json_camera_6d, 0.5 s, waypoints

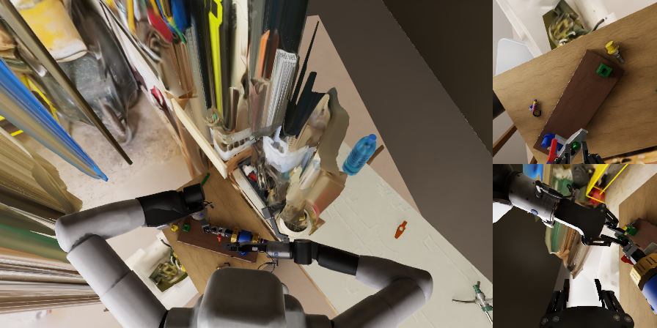R -64 287 1002, -98 1 21, 21 15 97, 38. L -142 244 1109, 14 54 83, -25 -79 55, 17. Camera 1202, 1 -47 -88
{"right": {"position": [-0.064, 0.287, 1.002], "rotation": [0.018, -0.988, 0.150, 0.210, 0.151, 0.966], "gripper": 0.038}, "left": {"position": [-0.142, 0.244, 1.109], "rotation": [-0.957, 0.291, -0.023, -0.254, -0.792, 0.555], "gripper": 0.017}}

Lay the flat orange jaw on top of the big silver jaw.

{"right": {"position": [-0.031, 0.279, 1.000], "rotation": [0.033, -0.987, 0.157, 0.284, 0.160, 0.945], "gripper": 0.026}, "left": {"position": [-0.139, 0.236, 1.089], "rotation": [-0.951, 0.308, -0.006, -0.255, -0.777, 0.576], "gripper": 0.017}}
